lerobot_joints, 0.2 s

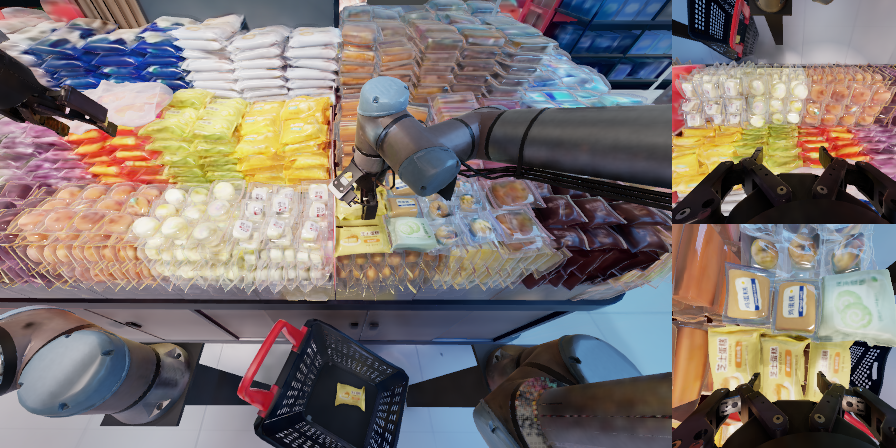R joints 120 -88 112 -123 -94 -66, 388 -66 349, 17 2 -98, -98 -11 -17, 88. L joints 71 -126 113 -102 -81 -16, 374 479 569, 46 1 -89, 0 100 1, 88. Camera -44 1 813, 62 1 -79, 1 -100 0
{"right_j1.pos": 119.7, "right_j2.pos": -88.1, "right_j3.pos": 112.2, "right_j4.pos": -123.1, "right_j5.pos": -94.2, "right_j6.pos": -66.3, "right_grip.pos": 100, "left_j1.pos": 71.2, "left_j2.pos": -125.9, "left_j3.pos": 113.0, "left_j4.pos": -102.3, "left_j5.pos": -80.9, "left_j6.pos": -16.0, "left_grip.pos": 100}

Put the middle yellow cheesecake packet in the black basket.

{"right_j1.pos": 120.5, "right_j2.pos": -88.7, "right_j3.pos": 114.7, "right_j4.pos": -127.7, "right_j5.pos": -95.8, "right_j6.pos": -65.7, "right_grip.pos": 100, "left_j1.pos": 71.2, "left_j2.pos": -125.9, "left_j3.pos": 113.0, "left_j4.pos": -102.3, "left_j5.pos": -80.9, "left_j6.pos": -16.0, "left_grip.pos": 100}
